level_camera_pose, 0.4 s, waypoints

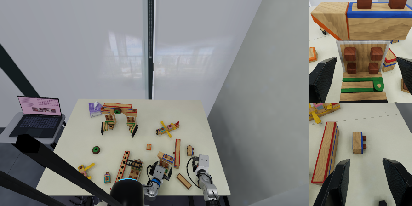R 270 848 341, 10 56 83, 99 1 -12, 41. L 76 878 324, 42 28 86, 90 0 -44, 79. Camera 1000, 2 73 68, 100 -2 0
R567712335510556583599501488041 L519720331542528586590500456079

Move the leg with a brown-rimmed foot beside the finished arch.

L520726335541527587590500457080
